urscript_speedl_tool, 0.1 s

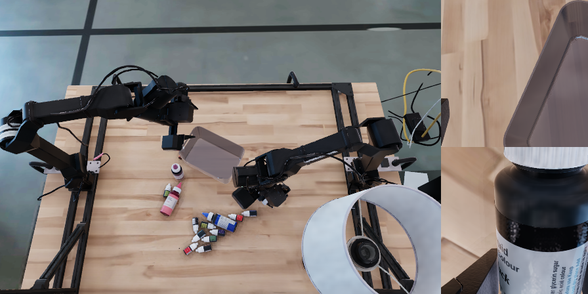R 86 984 286, -18 98 5, -75 -10 -65, 35. L -102 802 434, 62 76 17, -7 27 -96, 80. Camera 1027, -2 91 40, 100 2 0

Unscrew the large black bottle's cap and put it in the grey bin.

speedl(in_tool([-0.028, -0.022, -0.035, -0.02, 0.02, 0.32]), a=5) # right
rq_move(255) # right
speedl(in_tool([0.000, 0.000, 0.000, 0.00, 0.00, 0.00]), a=5) # left
rq_move(0) # left
